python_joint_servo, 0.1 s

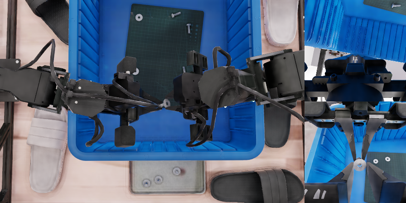R joints 11 86 72 -28 1 14, -81 -34 236, -13 73 -67, 98 2 -17, 20. L joints -13 89 57 6 -7 -15, -86 -3 212, -8 -90 -44, 98 0 -18, 10. Camera -118 -7 861, 6 2 -100, 0 -100 -2
right.servo_j([0.198, 1.495, 1.257, -0.490, 0.015, 0.244])
right.gripper.move(0.020)
left.servo_j([-0.230, 1.556, 0.987, 0.109, -0.126, -0.261])
left.gripper.move(0.010)

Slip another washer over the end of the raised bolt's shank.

right.servo_j([0.199, 1.502, 1.261, -0.489, 0.017, 0.245])
right.gripper.move(0.000)
left.servo_j([-0.227, 1.554, 0.982, 0.116, -0.119, -0.250])
left.gripper.move(0.000)
